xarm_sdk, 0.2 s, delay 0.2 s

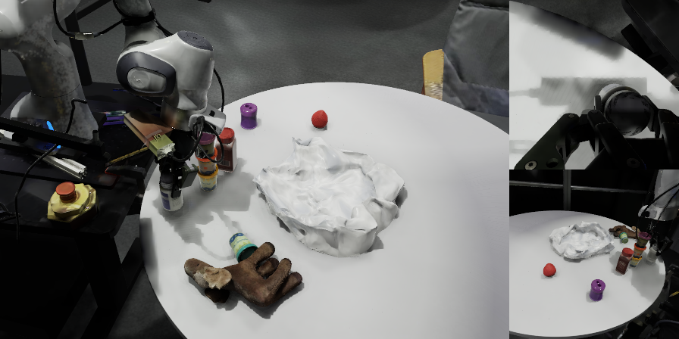R 311 -128 69, -17 -21 -96, -78 62 0, 47. Camera 701 -905 906, -18 71 -68, 97 25 0
arm.set_servo_cartesian([311.2, -128.3, 69.0, 179.9, -16.0, -128.6])
arm.set_gripper_position(451)

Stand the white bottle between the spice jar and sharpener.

arm.set_servo_cartesian([301.1, -104.5, 184.0, 180.0, -16.2, -120.1])
arm.set_gripper_position(66)
